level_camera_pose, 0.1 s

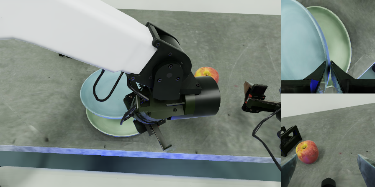R 292 346 374, -8 25 97, 98 20 3, 88. L 5 386 328, -15 81 56, 46 56 -69, 5. Camera 474, 2 70 71, 100 -2 0
R573586343492525597598520503088 L501596332485581556546556431005

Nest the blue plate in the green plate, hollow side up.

L501599332481579558541560431000
